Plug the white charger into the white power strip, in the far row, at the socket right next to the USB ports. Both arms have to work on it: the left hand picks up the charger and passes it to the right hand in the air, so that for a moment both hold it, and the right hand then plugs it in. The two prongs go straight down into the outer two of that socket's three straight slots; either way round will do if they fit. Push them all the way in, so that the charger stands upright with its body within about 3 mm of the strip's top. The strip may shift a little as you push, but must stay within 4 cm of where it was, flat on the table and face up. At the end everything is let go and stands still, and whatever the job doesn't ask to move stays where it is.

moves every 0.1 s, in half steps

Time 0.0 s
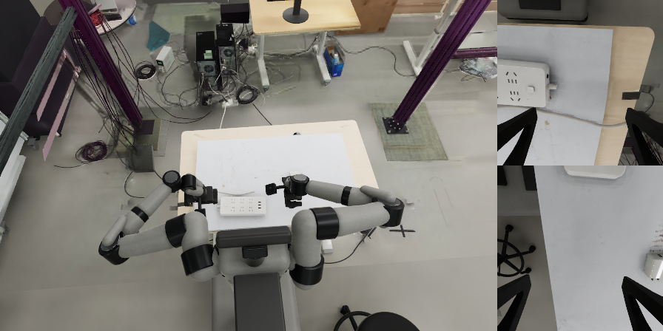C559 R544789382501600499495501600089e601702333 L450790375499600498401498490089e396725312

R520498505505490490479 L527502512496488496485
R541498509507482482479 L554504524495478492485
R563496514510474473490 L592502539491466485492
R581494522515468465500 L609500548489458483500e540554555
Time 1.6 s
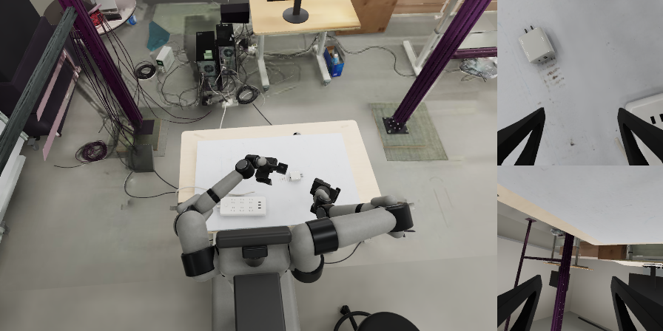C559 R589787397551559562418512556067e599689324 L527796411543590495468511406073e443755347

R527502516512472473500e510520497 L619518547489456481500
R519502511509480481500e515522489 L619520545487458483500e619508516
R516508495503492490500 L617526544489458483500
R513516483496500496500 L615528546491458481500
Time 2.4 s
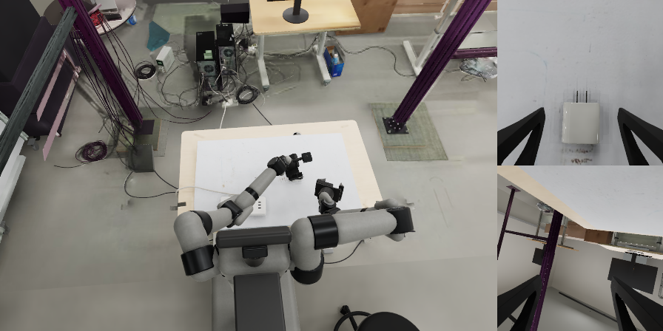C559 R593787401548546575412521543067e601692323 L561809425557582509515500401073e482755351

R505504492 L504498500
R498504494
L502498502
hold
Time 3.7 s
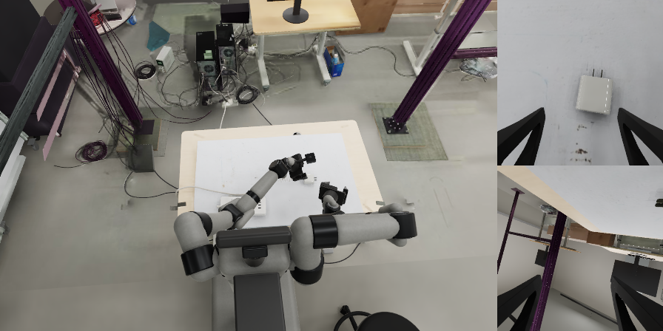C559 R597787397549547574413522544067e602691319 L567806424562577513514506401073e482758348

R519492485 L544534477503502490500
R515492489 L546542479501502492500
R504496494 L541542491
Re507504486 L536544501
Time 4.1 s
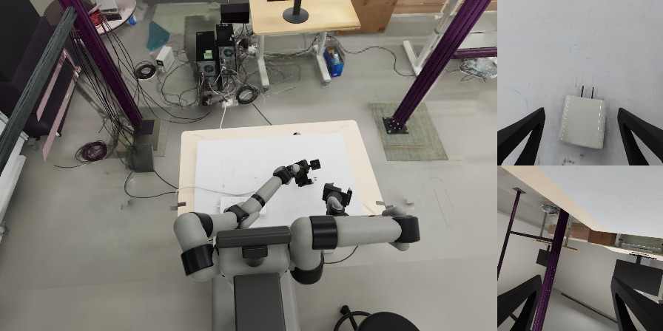C559 R600785395548546574413522544067e602690315 L576816421567573514513507401073e488756347

Re507506488 L530534500
R505506492 L526518498
R505512486 L518500503
R500504496 L510496499
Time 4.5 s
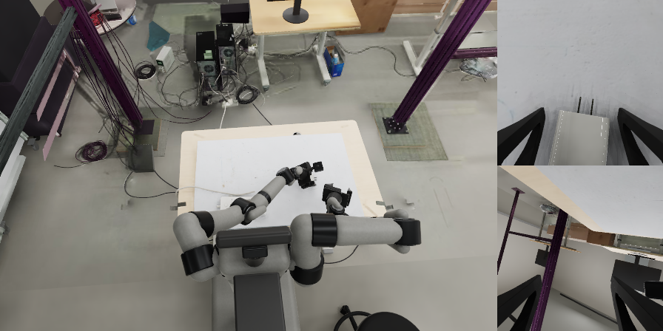C559 R600786394548547574413522543067e603690314 L580819422567573514513507401073e494749351

hold
L496506498
R500498504 L496508496
L496506496
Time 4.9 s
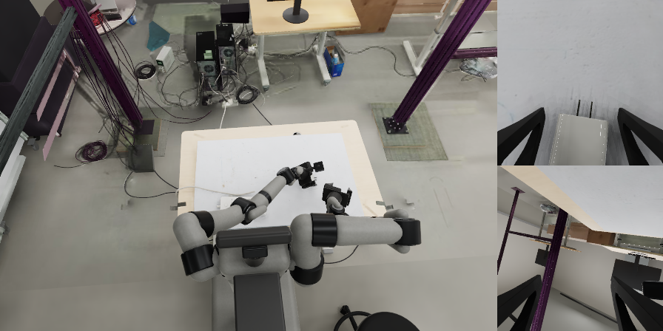C559 R600785394548547574413522543067e603690314 L580819421567573514513507401073e494748351

L498504498
hold
L498504498
hold
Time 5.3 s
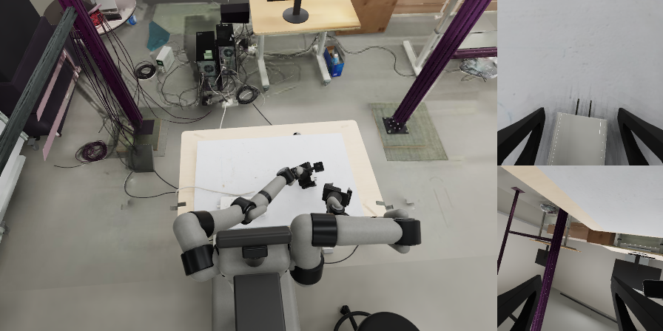C559 R600785394548547574413522543067e603690314 L580820421567573514513507401073e494748351

hold
L500498502500500498460
L500498500500502498460
L500500500500502500460
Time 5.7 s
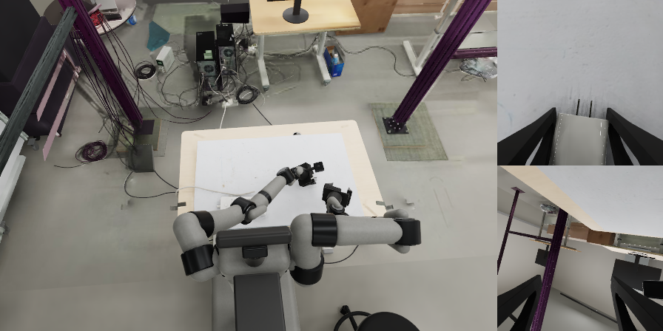C559 R600785394548547574413522543067e603690314 L580820421567573514513507401050e494748351

L500500500500500500460
L500500500500500500460
L500500498500500500460
hold
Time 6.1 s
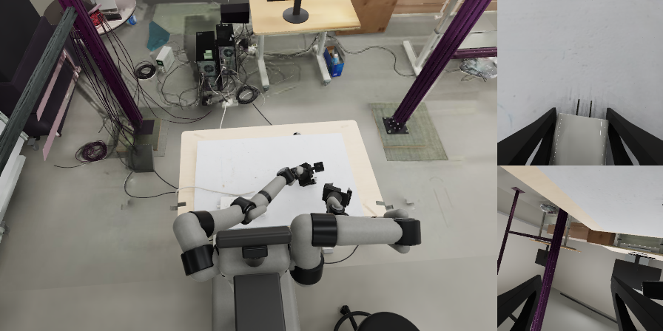C559 R600785394548547574413522543067e603690314 L580819421567573513512507401050e494748351

hold
hold
hold
hold
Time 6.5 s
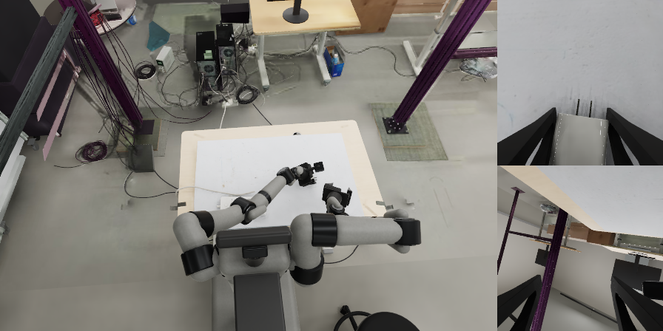C559 R600785394548547574413522543067e603690314 L580819421567573514512507401050e494749351

hold
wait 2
R488500501500496496500 L492472503494494498490
R476498502501494492500 L483446507488490495490
R449500506503488488500 L461438519480478493490
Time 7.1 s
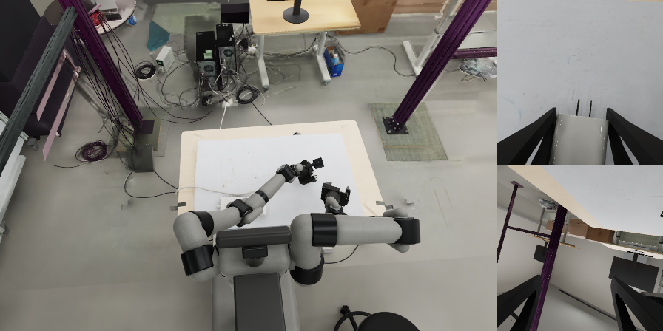C559 R599785395548544576412524542067e603691315 L579814421568572513517502401050e491751350

R427504507501482484500 L442444526473468490490
R405504515504476478500 L438460520467466490490
R392502518504474474500 L441470516465464489490
R388504522504474474500 L441472518467464488490
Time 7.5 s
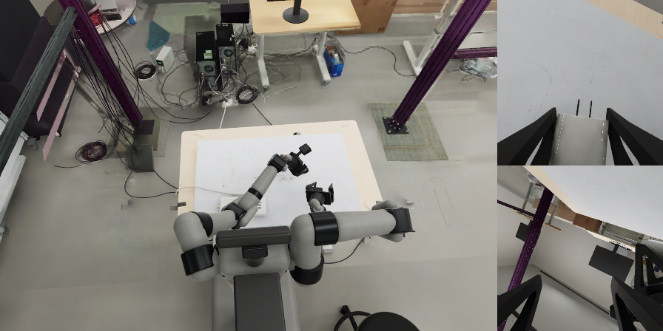C559 R582785398543535583412537530067e602696323 L567803427569571515541480411049e486756349

R388502526504474476500 L442470520467464488490e488504503
R390502530504474476500 L440474524467464490490e491496509
R393500533506476476500 L434476527469464492490
R393498539506476476500 L438470532469462490490
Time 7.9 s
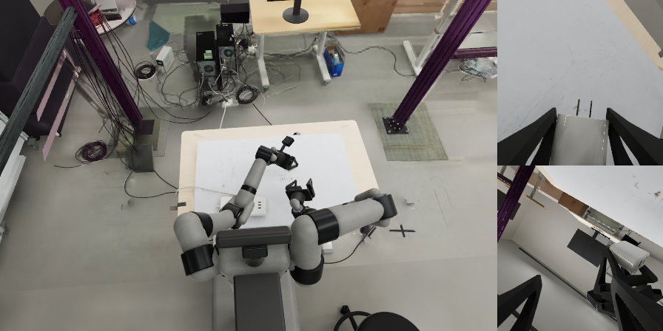C559 R558786404532525591417553515067e596703337 L551798432570569517562453437049e485757349

R395500543506476476500 L444470528469462490490
R397500545506478478500e441516572 L444470526469464490490
R400500547506478478500e433512569 L440474526469464490490
R398498551506478478500 L436478530469462492490
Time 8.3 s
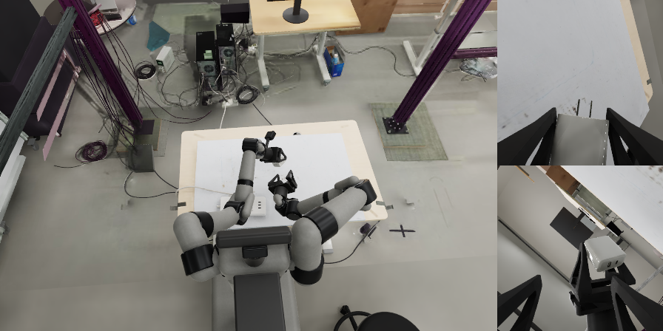C559 R538786413521518596424565504067e585707351 L537795437570569519571436470049e488752352

R402500551506480478500 L435474534470462494490
R404500557505482480500 L431476535470464498490e507438537
R406504556503482482500e423506547 L432482531468466498490e497420544
R420506549501484486500e427500539 L444484526474474498490
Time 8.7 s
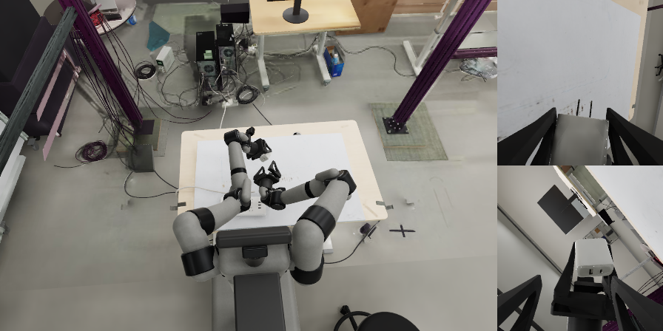C559 R522787424513513598432574500067e573710359 L522793443567571522572431503049e489742358

R431500539503486488500 L462482523484484503490
R464498522503492492500 L491480515496496504490
R489500507 L501482510
hold
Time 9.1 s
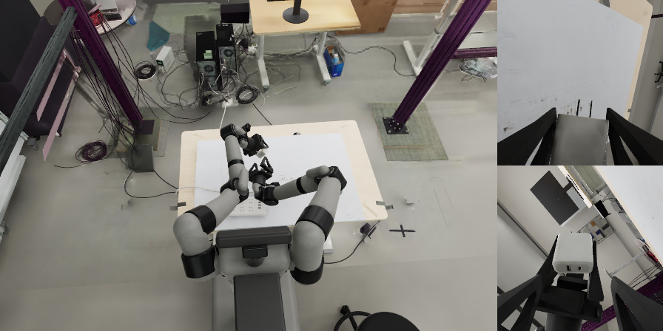C559 R513786429508511599436577497067e566710362 L517790446564573522573432512049e487732362

hold
L500506498
R504502500 L502504498
R504502498
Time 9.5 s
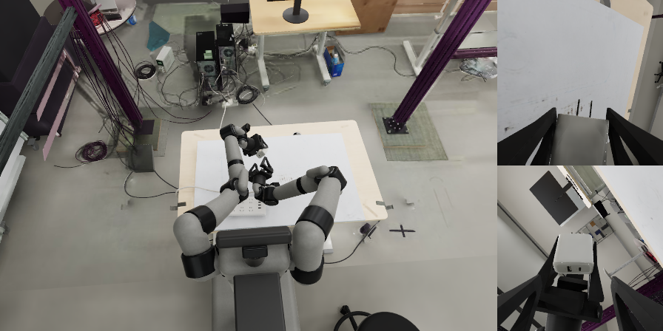C559 R513787429507511599436577496067e566710362 L517790446564573522573432513049e487732362

hold
hold
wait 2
R503502510
R508502523502498502500
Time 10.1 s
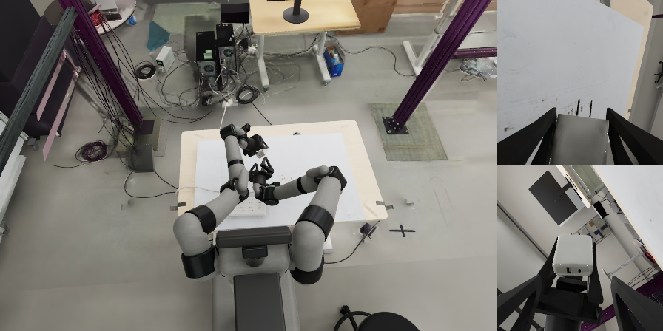C559 R513787429507511599437577496067e566710362 L517790446564573522573432513049e487732362

R513502539
R511504545504498504500e484498505
R507502541504498506500e477496506
R496502526
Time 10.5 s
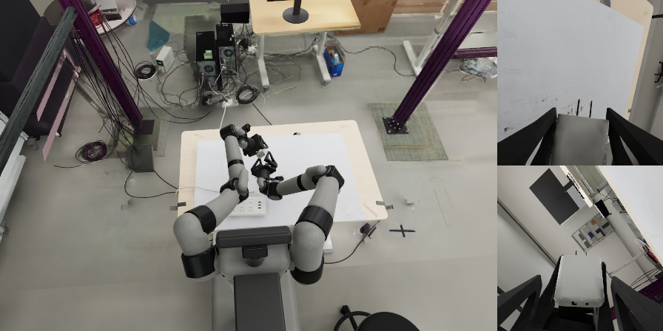C559 R517788438506510599437577496067e564710363 L517790446564573522573432513049e487732362

R491496515
R494498506
R496498502
R494498502
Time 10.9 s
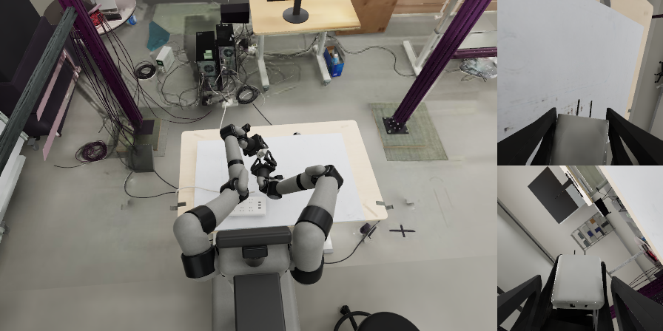C559 R517788439505509599437577496067e564710363 L517790446564573522573432513049e487732362

R494498502
R496498502
hold
hold
hold
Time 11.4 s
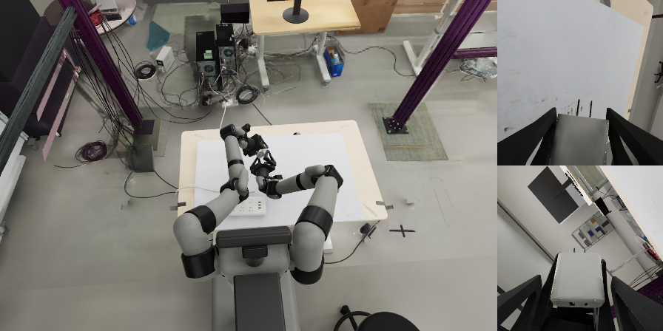C559 R516788439505509599436576496067e564710363 L517790446564573522573432513049e487732362

R500500500500500500460
R500500500500500500460
R500500500500500500460
R502498500502502500460
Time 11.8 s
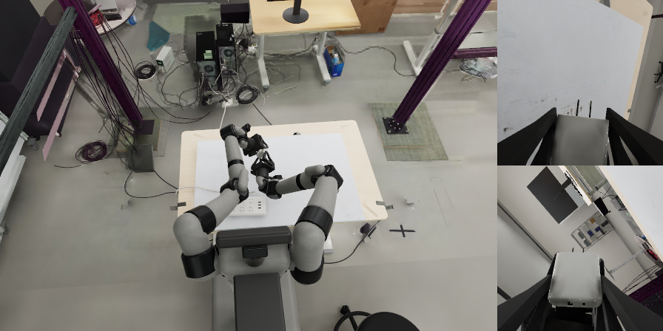C559 R516788439505510599436576496047e564710363 L517790446565573522572432513049e487732362

R502498500502500500460
R500498500500500500460
hold
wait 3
L498500502500498500526
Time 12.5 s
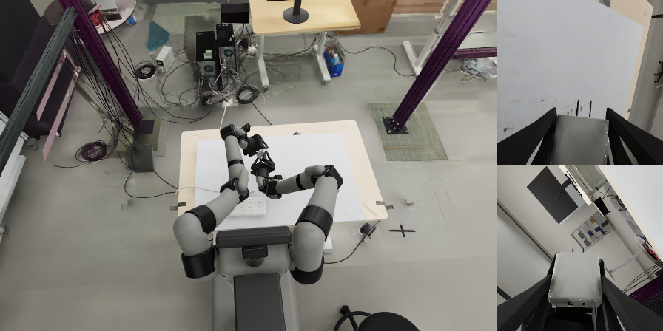C559 R516788439505510599435576496047e563710363 L517790446565573522572432513050e487732362

L496498502500498500526
L477484514502496500522
L460470525506494502500
L423460535508488503500
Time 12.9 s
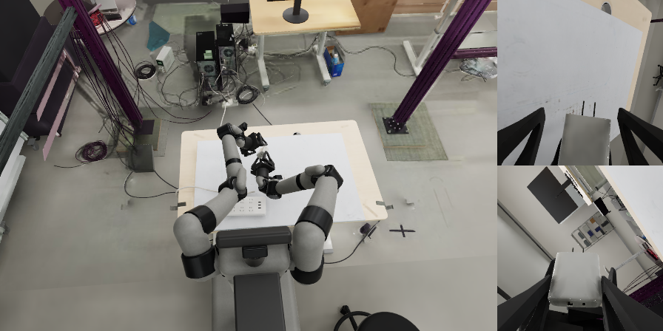C559 R516788439505510599435576496047e563710363 L512788448564573524572432514073e485731363

Re488494503 L401460537508482501500
R495498482489506507490e496482500 L381470534506478500500
R486494465481510515490 L382482526504480500500
R480490442470514524490 L384486520504480498500
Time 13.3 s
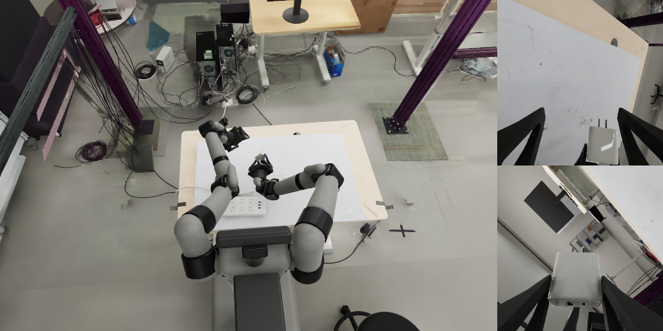C559 R514788433509521597429569492047e564707363 L490784454558573535571433522073e477730365

R487494431462518527490 L380488518502480500500
R489494425458520529490 L381490516502480500500
R487494427458520529490 L380490518502480500500
R485496425458520529490 L407492513502482500500
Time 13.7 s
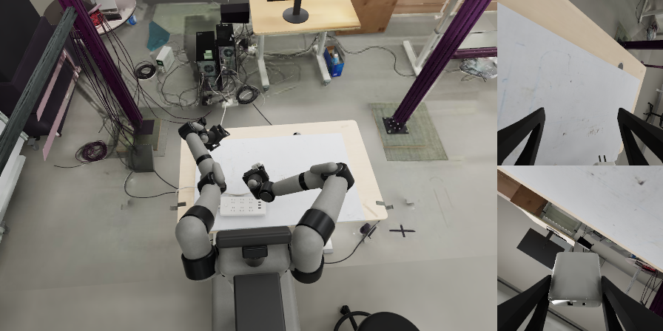C559 R510787420514547587415551486047e570701360 L470783457555572543566432530073e467728366

R485500423458520529490 L425494509500488502500
R485502423458520529490 L463492507
R483504423458520531490 L488490503
R482506421458522531490 L496492504
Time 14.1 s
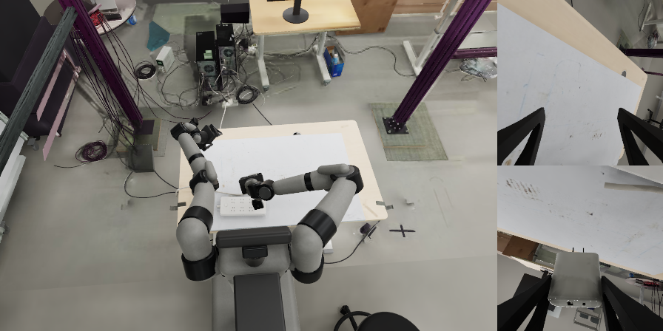C559 R505786402512576564404524489047e576700357 L461783458552573545565432534073e461724366

R482512417458522531490 L498494502
R482528421460520531490 L498496502
R483542423460520531490 L498496502
R491550453475514518490 Le506488500
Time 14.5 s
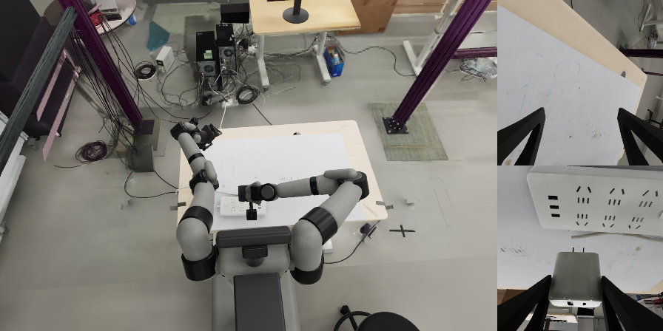C559 R502791387502592540400502499047e581704354 L460783458551573546565432534073e461724366

R497546484491504507490 Le506486500
R498534496 L504498502
R500528494
R496516496
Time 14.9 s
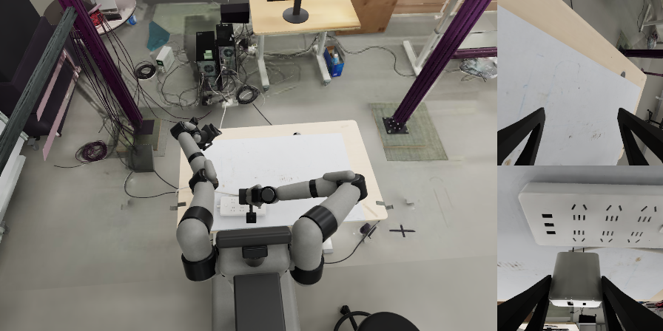C559 R502797387500592538400500500047e582707355 L461782458552573546565432534073e461722366

R498512496
R498508496 Le504484500
R498506496 Le506484500
R498504496
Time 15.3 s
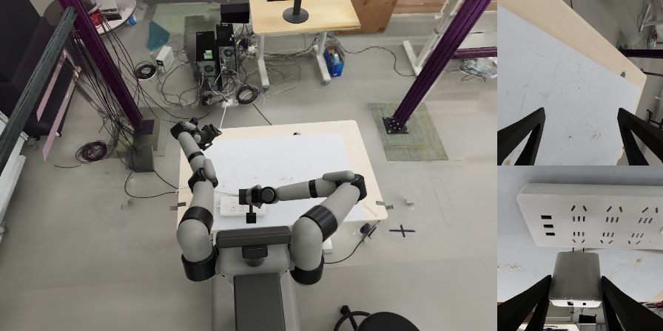C559 R501798387500592538400500500047e581708355 L461783458552572546565432534073e460721367

R498504496
R498504496
R500504498
hold
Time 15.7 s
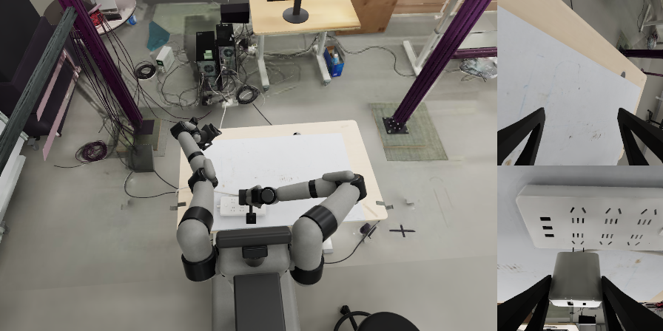C559 R501798387500593538400500500047e581708355 L460782458551573546565432534073e460721367

hold
hold
hold
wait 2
R500508500 Le510506501
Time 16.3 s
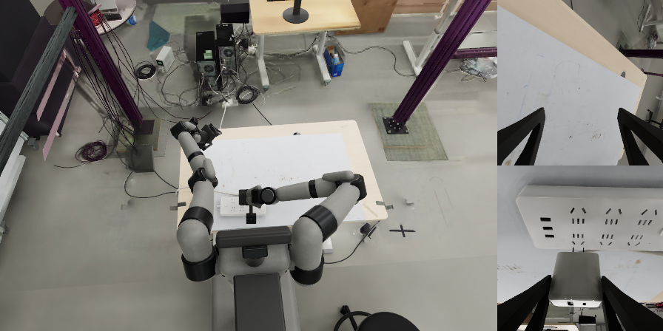C559 R501798387500593538400500500047e581708355 L461782458551573546565432534073e460721367

R500516500 Le510506501
R500522498
R500520498 L502502496
R500516500
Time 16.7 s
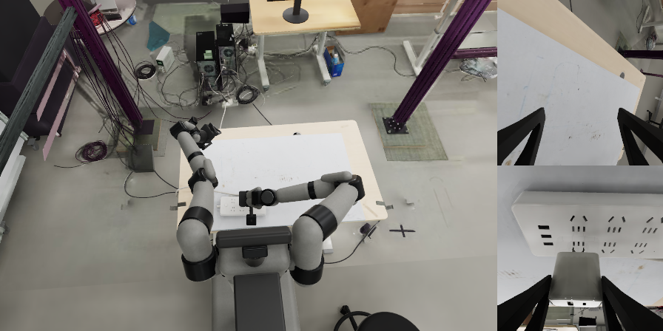C559 R502802386500593538400500500047e580710356 L460782458551572547565432534073e461721367

R500512500
R498506500 L506502498
hold
hold
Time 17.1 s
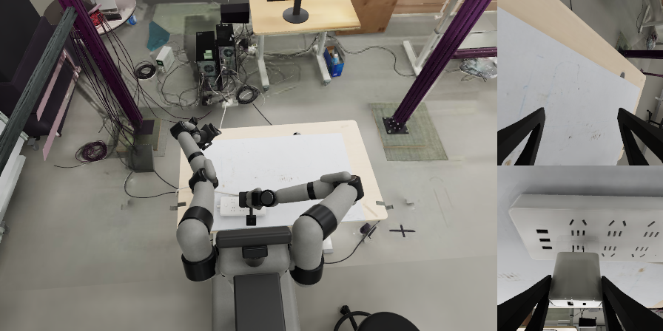C559 R501803386500593538400500500047e580711356 L460782458551572546565432534073e461722367

hold
hold
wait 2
R500504502
R502508502
